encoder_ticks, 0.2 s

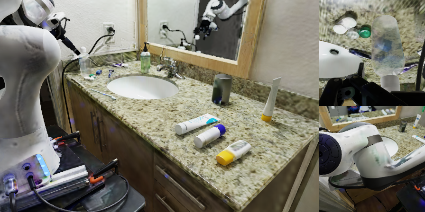R joints 56 25 4 -101 -47 124 106, 446 532 133, 58 -17 -79, 30 95 1, 88. Camera -98 -579 373, 66 61 -43, 68 -73 2
2684,2336,2098,903,1509,3464,3249,88

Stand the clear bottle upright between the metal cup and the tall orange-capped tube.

2684,2329,2099,896,1511,3455,3239,88
